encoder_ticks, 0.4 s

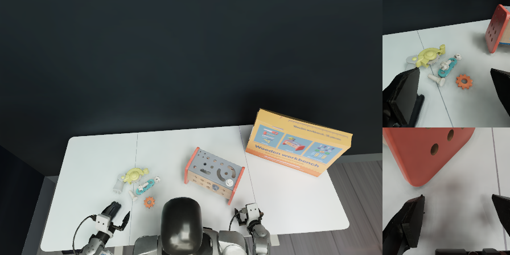R joints 35 -23 -19 -27 24 23 26, 176 -258 39, 80 15 -58, 16 -99 -3, 80. L joints 17 19 75 -40 -21 46 -80, 162 281 180, 89 -36 -27, -36 -93 3, 80. Camera -96 -23 1140, 56 -1 -83, -5 -100 -2
2444,1783,1830,1740,2326,2305,2340,80,2241,2267,2898,1595,1806,2569,1138,80

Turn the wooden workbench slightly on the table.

2511,1864,2033,1595,2265,2315,2068,80,2241,2267,2898,1595,1806,2569,1138,80
